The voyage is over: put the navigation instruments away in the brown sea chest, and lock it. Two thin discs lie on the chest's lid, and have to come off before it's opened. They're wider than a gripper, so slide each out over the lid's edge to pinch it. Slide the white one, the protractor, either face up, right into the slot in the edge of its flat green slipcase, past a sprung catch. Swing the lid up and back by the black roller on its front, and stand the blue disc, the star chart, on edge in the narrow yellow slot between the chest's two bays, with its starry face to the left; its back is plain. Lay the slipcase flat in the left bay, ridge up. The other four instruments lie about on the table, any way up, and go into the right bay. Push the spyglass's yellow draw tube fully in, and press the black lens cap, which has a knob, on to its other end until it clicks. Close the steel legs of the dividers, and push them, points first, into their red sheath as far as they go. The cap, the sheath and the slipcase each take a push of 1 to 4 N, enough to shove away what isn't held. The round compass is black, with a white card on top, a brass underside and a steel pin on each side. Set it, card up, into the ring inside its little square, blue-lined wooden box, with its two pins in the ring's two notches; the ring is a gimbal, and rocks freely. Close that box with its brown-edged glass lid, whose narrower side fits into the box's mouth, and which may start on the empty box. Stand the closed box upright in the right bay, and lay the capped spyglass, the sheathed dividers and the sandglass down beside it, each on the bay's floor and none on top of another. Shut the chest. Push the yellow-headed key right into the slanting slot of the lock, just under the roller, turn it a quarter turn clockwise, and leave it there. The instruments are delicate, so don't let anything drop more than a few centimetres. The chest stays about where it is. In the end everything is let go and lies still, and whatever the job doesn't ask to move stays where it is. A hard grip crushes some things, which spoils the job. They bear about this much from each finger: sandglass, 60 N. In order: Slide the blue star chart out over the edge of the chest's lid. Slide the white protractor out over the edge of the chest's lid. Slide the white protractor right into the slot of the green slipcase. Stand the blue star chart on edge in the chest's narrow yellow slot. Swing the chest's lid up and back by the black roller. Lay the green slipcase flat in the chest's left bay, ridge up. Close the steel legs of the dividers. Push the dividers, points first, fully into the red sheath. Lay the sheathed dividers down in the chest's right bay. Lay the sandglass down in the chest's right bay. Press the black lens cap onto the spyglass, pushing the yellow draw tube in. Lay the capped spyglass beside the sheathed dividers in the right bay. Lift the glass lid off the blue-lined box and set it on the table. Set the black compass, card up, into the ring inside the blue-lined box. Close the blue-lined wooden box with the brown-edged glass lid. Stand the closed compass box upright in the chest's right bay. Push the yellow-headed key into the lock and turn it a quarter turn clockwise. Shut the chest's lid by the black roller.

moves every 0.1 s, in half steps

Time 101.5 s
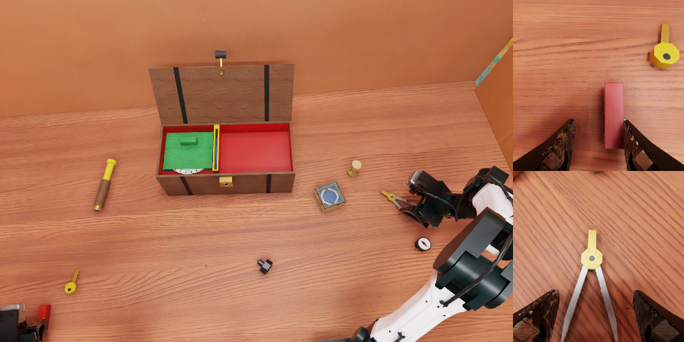C564 R599717338457582538560495580061 L365722260493581558599502510044

R484538498491502508500 L524524508497502490500
R487534498494502508500 L525520503497502490500
R488532499494502508500 L523518502496502492500
R487532498494502508500 L523516502498502493500
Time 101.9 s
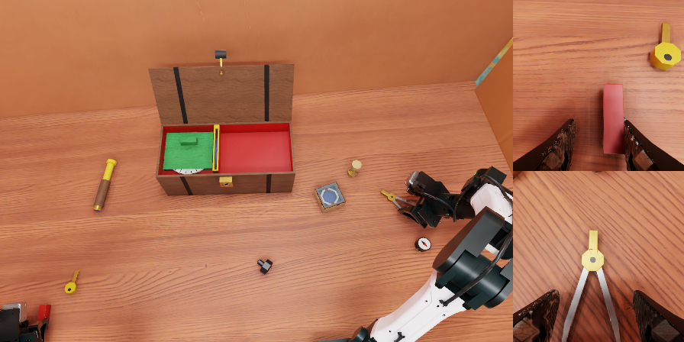C564 R599718338457582537560496580061 L366723261494581558599501510044

R488530496494502508500 L523514502498502493500
R488526499495500506500 L519512502496502495500
R492514501 L510508500
R495504504 L506506499
